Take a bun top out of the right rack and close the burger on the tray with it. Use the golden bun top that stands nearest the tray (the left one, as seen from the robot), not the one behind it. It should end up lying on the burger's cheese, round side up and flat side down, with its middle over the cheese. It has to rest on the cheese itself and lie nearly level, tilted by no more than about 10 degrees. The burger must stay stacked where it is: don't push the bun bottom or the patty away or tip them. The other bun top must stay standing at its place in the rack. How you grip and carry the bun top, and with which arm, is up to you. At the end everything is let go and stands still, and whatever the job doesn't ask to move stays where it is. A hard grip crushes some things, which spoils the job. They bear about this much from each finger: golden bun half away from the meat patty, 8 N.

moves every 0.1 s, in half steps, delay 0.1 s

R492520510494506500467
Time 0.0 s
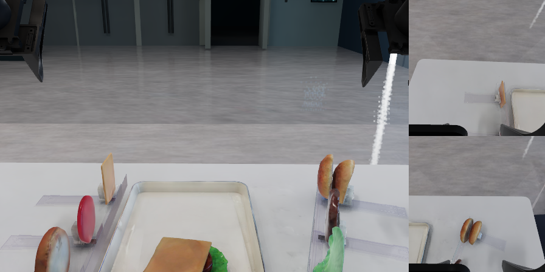C520 R573535404497568573600503501075 L423532401499566575600500502073

R481538517486512501467
R473562529478518503481
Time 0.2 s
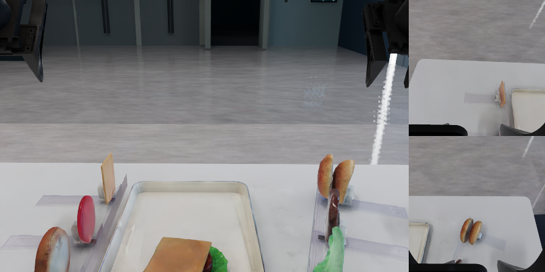C520 R573535404497568573600503501050 L423532401499566575600500502073

R468586539472524503500
R478582533472524501500
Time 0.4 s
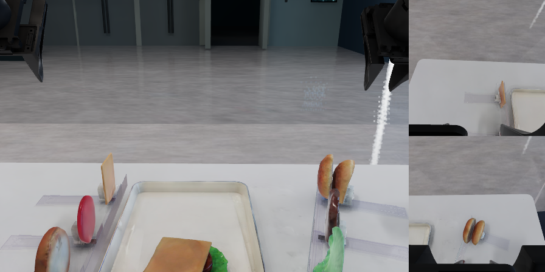C520 R570539406498571570600504498041 L423532401499566575600500502073

R481580531474526501500
R481576531474528501500
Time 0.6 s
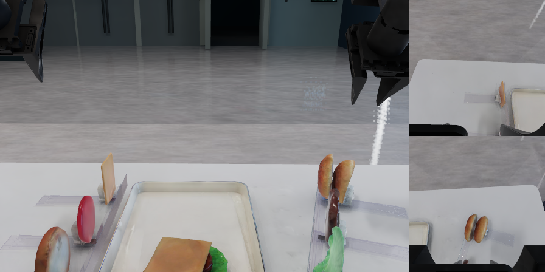C520 R567544408500575566600504495040 L423532401499566575600500502073

R481566527476526501500
R479576525472526501500
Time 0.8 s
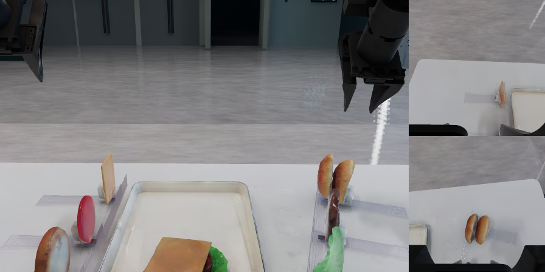C520 R565549412504579562599505488041 L423532401499566575600500502073

R481578519472524499500
R483578515470524499500
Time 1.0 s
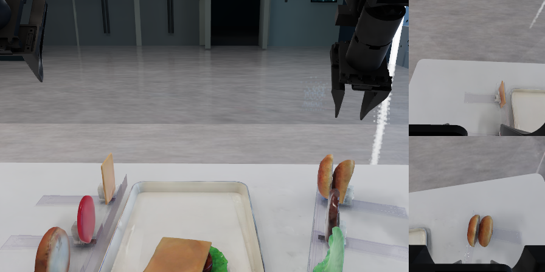C520 R563553416506581558598505483041 L423532401499566575600500502073

R490564502474518497500
R496556498476516497500
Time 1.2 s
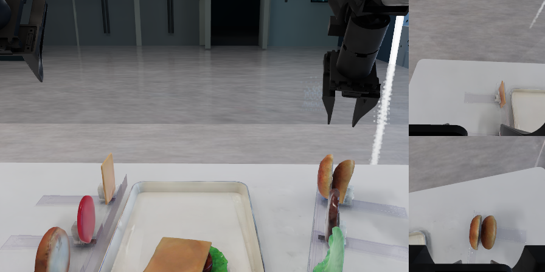C520 R562558418508584554598505479041 L423532401499566575600500502073

R498550494478514497500
R496550498478514497500
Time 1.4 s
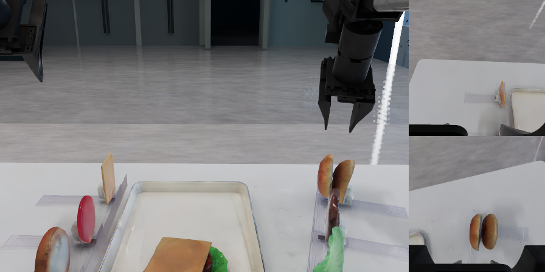C520 R561560419509585551597505475041 L423532401499566575600500502073

R494552496478512497500
R496552492478510497500
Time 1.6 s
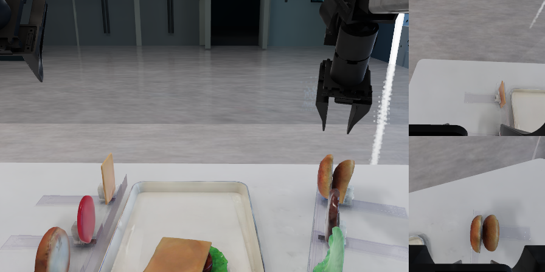C520 R561562421510586550596505473041 L423532401499566575600500502073

R496546490478508495500
R496544490480508495500
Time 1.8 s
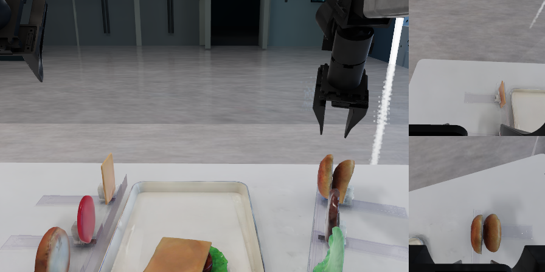C520 R560564421510587547596504471041 L423532401499566575600500502073

R496542492480508495500
R496544490480508495500
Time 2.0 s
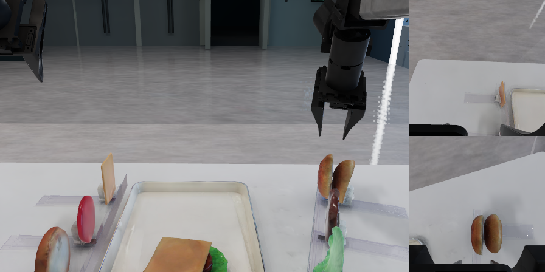C520 R560565422511588546595504470041 L423532401499566575600500502073

R501540488482506495500
R501534484484504495500
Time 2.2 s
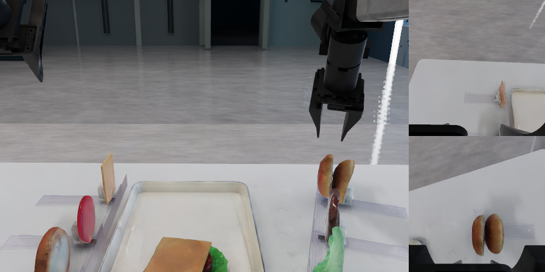C520 R559566423511589545595504468041 L423532401499566575600500502073

R503530482484504495500
R503530482484504495500
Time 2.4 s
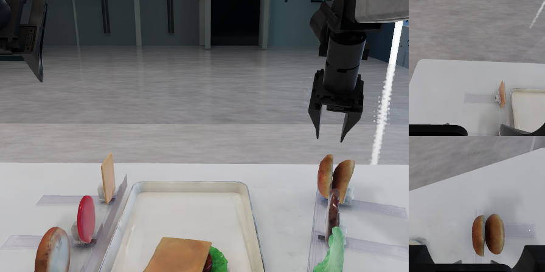C520 R559566423511589544595504468041 L423532401499566575600500502073

R503530482484502495500
R503530484486502495500
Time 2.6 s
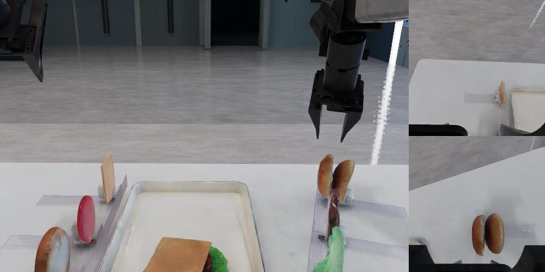C520 R559566423511589544595504468041 L423532401499566575600500502073

R503526484486502495500
R501518488490502496500
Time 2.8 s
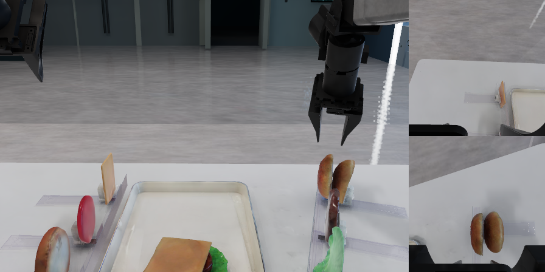C520 R560568422513590541594502467041 L423532401499566575600500502073

R500508492
hold
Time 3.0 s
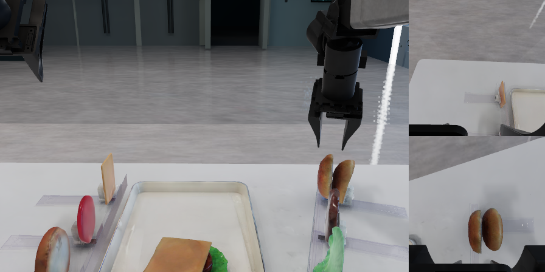C520 R560570421514591538594500467041 L423532401499566575600500502073

R500496502
R500496504
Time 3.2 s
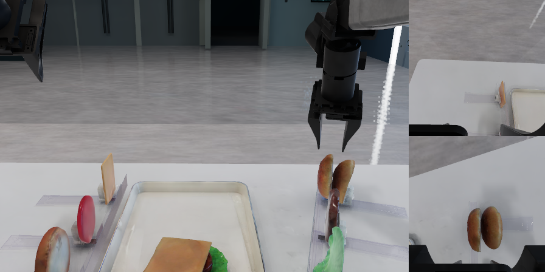C520 R560570420514592537594499466041 L423532401499566575600500502073

R500498504
R500498504
R500498504
R500498504
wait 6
R498516506502498500492
R498534510502498500492
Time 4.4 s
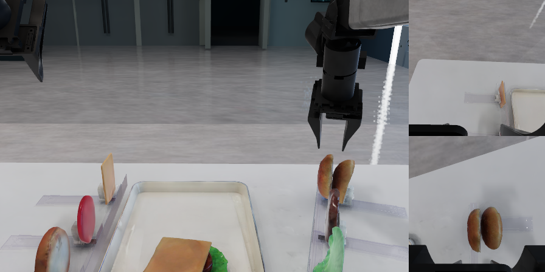C520 R560570420515592537594499466039 L423532401499566575600500502073

R499550514
R501566512
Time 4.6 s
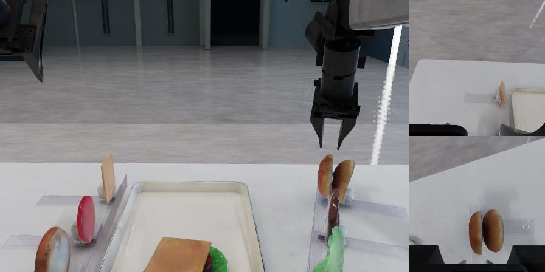C520 R559571422514591539594500466032 L423532401499566575600500502073

R505574512
R507572514
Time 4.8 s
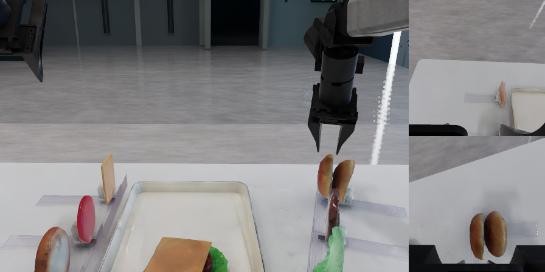C520 R559574423514591540594500466032 L423532401499566575600500502073

R507564512
R506554510
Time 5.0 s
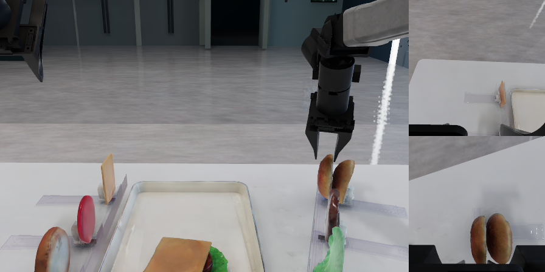C520 R559579424514591539594500466032 L423532401499566575600500502073

R508546506
R510544504
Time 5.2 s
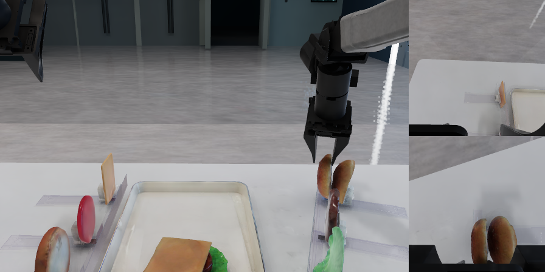C520 R559581426514591540594500466032 L423532401499566575600500502073

R512542499496496500500
R512542497494496500500
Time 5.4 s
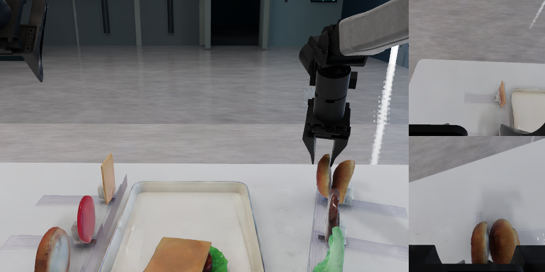C520 R559582427514590541594501467032 L423532401499566575600500502073

R514544495494496500500
R512544497494498500500
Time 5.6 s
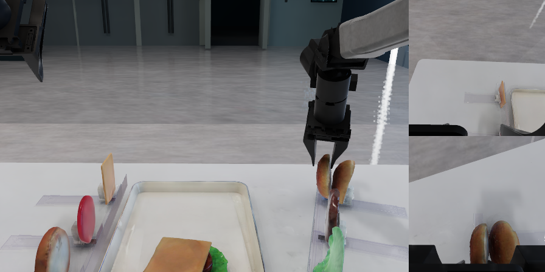C520 R559583427514590541594500467032 L423532401499566575600500502073

R510540492492498500500
R508534490492498502500
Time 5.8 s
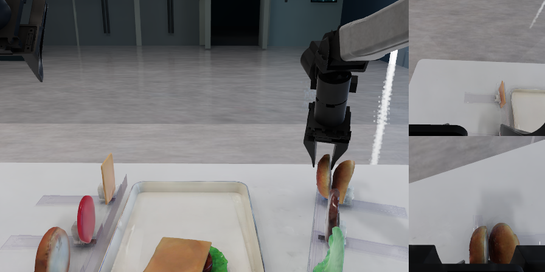C520 R560584428514590542594501467032 L423532401499566575600500502073

R507530488492496502500
R507526488494496502500
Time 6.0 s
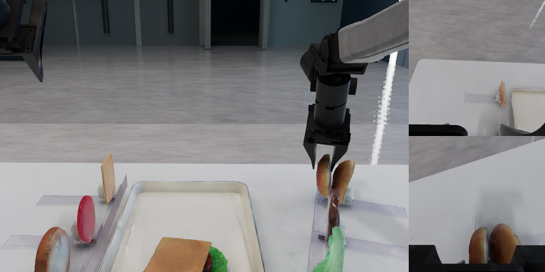C520 R560585428514590541594500467032 L423532401499566575600500502073

R507526488494496502500
R505526486492496502500
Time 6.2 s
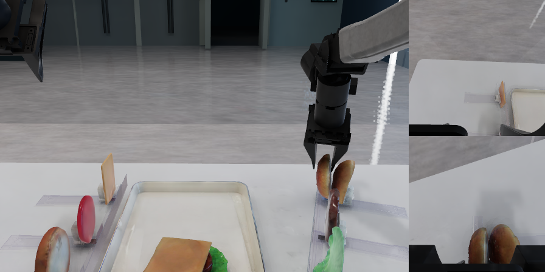C520 R560585428514590541594500467032 L423532401499566575600500502073

R505522486492498502500
R500514492
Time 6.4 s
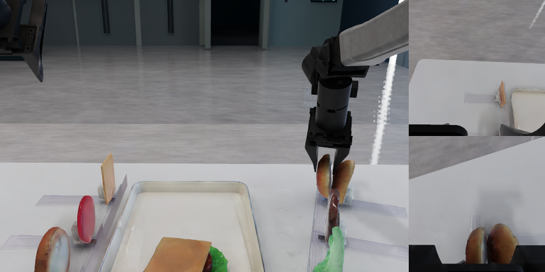C520 R561587428514590540594500467032 L423532401499566575600500502073

R498508494
R498504496
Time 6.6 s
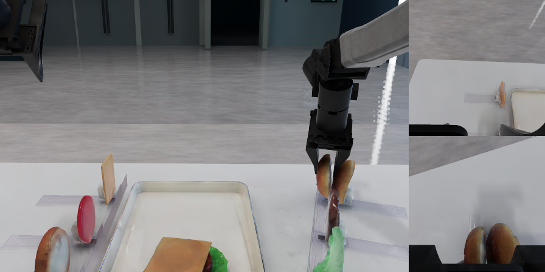C520 R561588427514591539595500467032 L423532401499566575600500502073

hold
hold
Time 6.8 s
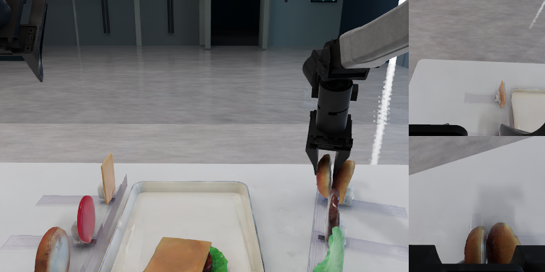C520 R561588427513591539595500468032 L423532401499566575600500502073

hold
R500502498500500498493
R500500498500500498493
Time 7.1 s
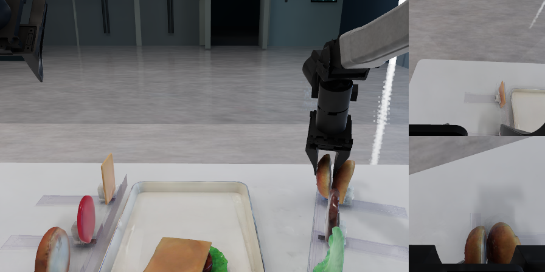C520 R561588427513591539595500468032 L423532401499566575600500502073

hold
hold
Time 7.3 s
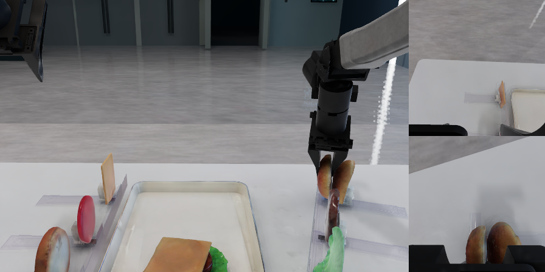C520 R561589427513591538595500468023 L423532401499566575600500502073

hold
hold
